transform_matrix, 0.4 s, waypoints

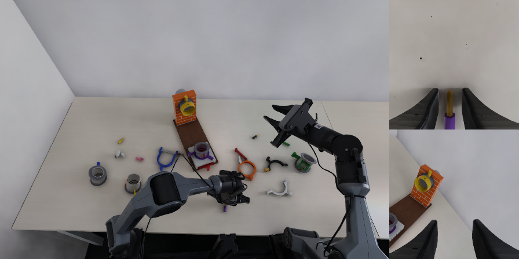R 311 -184 404, 75 57 -34, 66 -61 44, 35. L 156 -80 15, 3 0 -100, -18 -98 0, 22. Camera -117 41 929, 57 2 -82, 3 -100 0
right matrix: -0.045 0.659 0.751 0.311 0.554 -0.609 0.567 -0.184 0.831 0.442 -0.338 0.404; gripper: 0.035
left matrix: 0.984 -0.176 0.030 0.156 -0.176 -0.984 -0.005 -0.080 0.030 -0.001 -1.000 0.015; gripper: 0.022

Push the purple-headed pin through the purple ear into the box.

right matrix: -0.042 0.660 0.750 0.310 0.557 -0.608 0.566 -0.184 0.830 0.441 -0.342 0.404; gripper: 0.034
left matrix: 0.984 -0.175 0.026 0.157 -0.175 -0.985 -0.005 -0.080 0.027 0.001 -1.000 0.015; gripper: 0.000
